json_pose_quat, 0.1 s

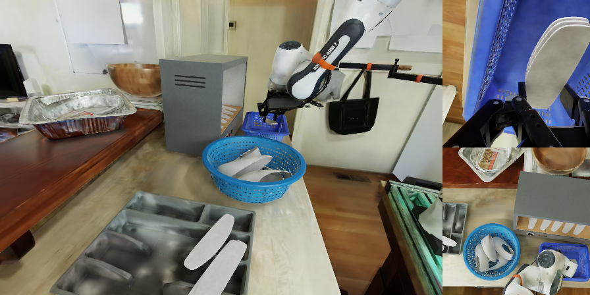R 566 -339 91, 16 -39 -90, 87 49 -6, 40. Camera 403 608 401, 35 -83 -44, -92 -40 4
{"arm": {"position": [0.566, -0.339, 0.091], "rotation": [0.173, 0.488, 0.845, -0.133], "gripper": 0.040}}

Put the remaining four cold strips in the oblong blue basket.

{"arm": {"position": [0.587, -0.343, 0.057], "rotation": [0.198, 0.496, 0.837, -0.118], "gripper": 0.028}}
